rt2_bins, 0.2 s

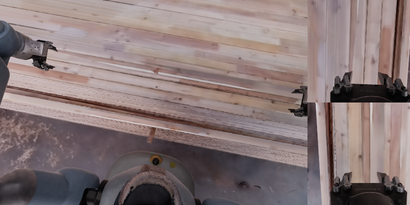R 443 -458 841, 27 0 -96, 96 0 27, 60. L 440 463 841, 28 0 -96, -96 -1 -28, 61. Camera 140 8 1628, 25 5 -97, 19 -98 0

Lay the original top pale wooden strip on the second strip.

0 140 128 126 128 128 128 105 139 128 126 128 128 128 103
